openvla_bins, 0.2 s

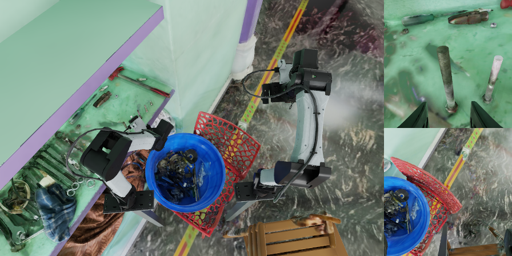R 310 -118 795, -3 1 100, 100 -5 3, 98. L -277 13 996, -76 -30 58, 60 -66 45, 37. Camera 946, -1 -49 -87

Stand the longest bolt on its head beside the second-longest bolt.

128 128 128 128 128 128 255 136 126 114 123 122 131 99
